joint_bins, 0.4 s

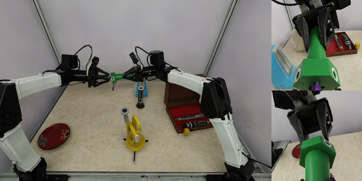R joints 35 132 121 -4 -62 0, 411 62 277, -12 98 -12, 97 9 -24, 26. L joints -12 99 77 -4 66 30, 396 156 277, 16 -97 -18, -98 -15 -10, 35. Camera -170 7 659, 77 0 -64, 0 -100 0

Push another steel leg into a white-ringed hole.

128 128 128 127 128 129 43 128 128 126 134 129 124 9
